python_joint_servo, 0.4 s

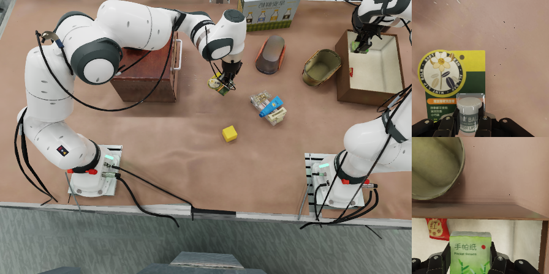R joints -14 23 1 -113 -2 136 -95, 591 -664 107, -2 -1 -100, 99 -12 -2, 51. L joints -39 34 -20 -95 7 127 -108, 361 -49 124, -5 -2 -100, 75 -67 -3, 25. Camera -248 27 1080, 34 2 -94, 4 -100 0
right.servo_j([-0.242, 0.407, 0.024, -1.968, -0.032, 2.369, -1.653])
right.gripper.move(0.051)
left.servo_j([-0.685, 0.595, -0.346, -1.667, 0.116, 2.215, -1.891])
left.gripper.move(0.025)

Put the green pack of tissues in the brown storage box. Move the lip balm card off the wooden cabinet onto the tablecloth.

right.servo_j([-0.256, 0.522, 0.034, -1.938, -0.018, 2.466, -1.680])
right.gripper.move(0.011)
left.servo_j([-0.763, 0.702, -0.286, -1.631, 0.193, 2.300, -1.973])
left.gripper.move(0.000)
